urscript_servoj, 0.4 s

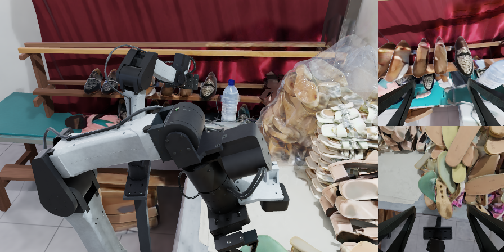R joints -12 76 97 -85 -7 -10, 269 -268 305, 45 2 -89, 0 -100 -3, 98. L joints 63 93 59 6 -17 -7, 172 676 187, 11 89 -45, 99 -15 -4, 97. Camera 159 -651 763, 2 85 -52, 100 -3 0
servoj([-0.2147, 1.3288, 1.6948, -1.4790, -0.1189, -0.1810]) # right
rq_move(0) # right
servoj([1.1004, 1.6173, 1.0212, 0.1029, -0.3053, -0.1201]) # left
rq_move(3) # left

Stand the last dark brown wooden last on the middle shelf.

servoj([1.1004, 1.6059, 1.0212, 0.1025, -0.3102, -0.1227]) # left
rq_move(0) # left
